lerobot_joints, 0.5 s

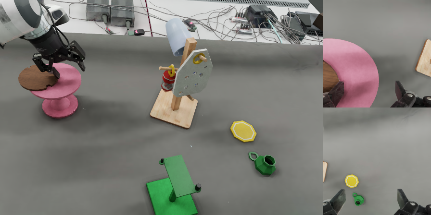R joints -2 -3 -1 -96 3 93 5, 540 -539 458, 1 6 -100, -13 -99 -6, 85. L joints -9 14 -4 -123 -34 138 12, 554 321 161, 1 -40 -92, 1 -92 40, 85. Camera -116 197 787, 63 -19 -75, -13 -98 14
{"right_j1.pos": -2.4, "right_j2.pos": -3.0, "right_j3.pos": -0.8, "right_j4.pos": -96.1, "right_j5.pos": 3.5, "right_j6.pos": 93.4, "right_j7.pos": 5.4, "right_grip.pos": 100, "left_j1.pos": -9.0, "left_j2.pos": 14.4, "left_j3.pos": -3.6, "left_j4.pos": -122.5, "left_j5.pos": -33.7, "left_j6.pos": 138.1, "left_j7.pos": 12.1, "left_grip.pos": 99}

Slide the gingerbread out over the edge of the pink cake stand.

{"right_j1.pos": -2.4, "right_j2.pos": -3.0, "right_j3.pos": -0.8, "right_j4.pos": -96.1, "right_j5.pos": 3.5, "right_j6.pos": 93.4, "right_j7.pos": 5.4, "right_grip.pos": 100, "left_j1.pos": -7.9, "left_j2.pos": 12.3, "left_j3.pos": -2.9, "left_j4.pos": -121.5, "left_j5.pos": -33.7, "left_j6.pos": 133.3, "left_j7.pos": 12.5, "left_grip.pos": 81}
